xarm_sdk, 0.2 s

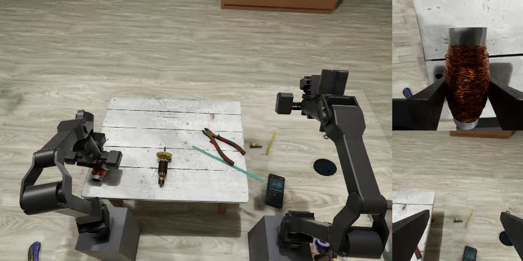R 353 -313 579, 78 -1 -62, 0 -100 2, 86. L 202 362 330, 0 0 -100, -5 -100 0, 42. Camera -174 7 1140, 57 1 -82, 5 -100 2
right.set_servo_cartesian([352.8, -312.8, 579.3, 177.9, -51.7, 1.6])
right.set_gripper_position(850)
left.set_servo_cartesian([202.1, 361.6, 330.2, 179.9, 0.2, -3.0])
left.set_gripper_position(416)

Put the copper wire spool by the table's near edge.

right.set_servo_cartesian([352.8, -312.8, 579.1, 177.9, -51.7, 1.7])
left.set_servo_cartesian([201.4, 361.5, 325.6, 179.8, 0.5, -3.1])
left.set_gripper_position(0)
